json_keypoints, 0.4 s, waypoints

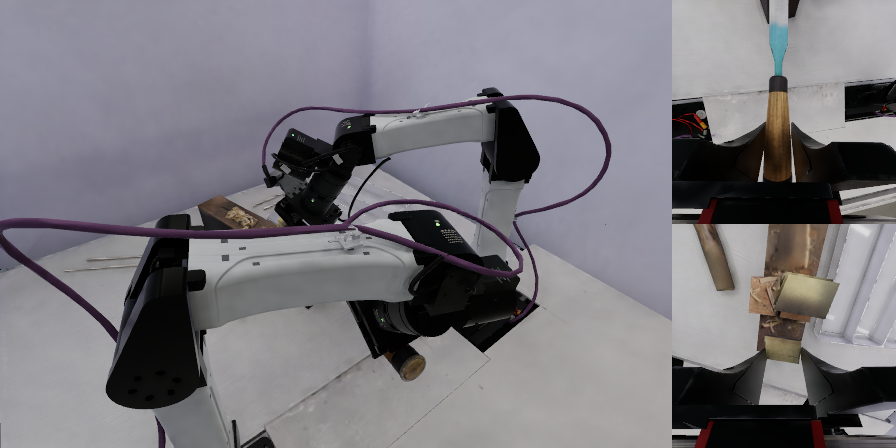R 258 -29 152, 46 18 -87, 39 -92 1, 48. L -10 21 181, 65 -17 -74, -12 -98 12, 33. Camera -251 274 633, 65 -47 -60, -59 -81 0
{"right": {"points": [202.5, -51.1, 256.6, 244.4, 2.3, 152.0, 270.8, -60.1, 152.7]}, "left": {"points": [-87.8, 41.9, 270.4, -13.4, -4.9, 184.5, -6.9, 47.0, 178.1]}}

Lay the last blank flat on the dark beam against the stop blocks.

{"right": {"points": [214.8, -42.5, 241.5, 257.6, 10.1, 138.5, 282.2, -40.5, 138.3]}, "left": {"points": [-87.9, 41.3, 270.7, -13.1, 0.0, 183.9, -7.8, 41.1, 178.9]}}
